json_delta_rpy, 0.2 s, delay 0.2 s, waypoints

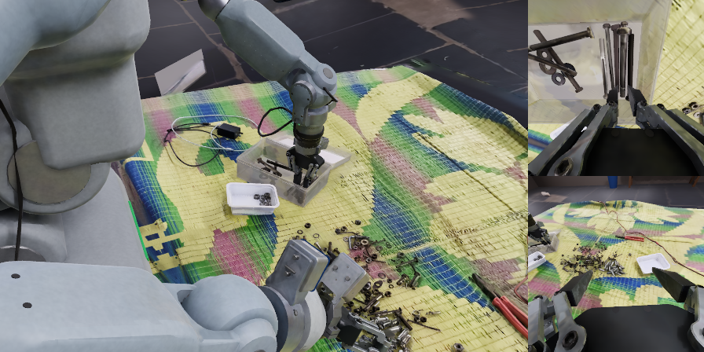R 295 -318 234, 77 24 -59, 29 -96 -2, 101. L 465 201 29, -4 6 -100, 54 -84 -7, 16. Camera -22 -692 809, 32 74 -59, 92 -40 0

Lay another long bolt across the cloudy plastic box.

{"left": {"position": {"x": -1.0, "y": -1.4, "z": 4.1}, "rotation": {"roll": -0.5, "pitch": 0.1, "yaw": 0.1}, "grip": 0.15}}
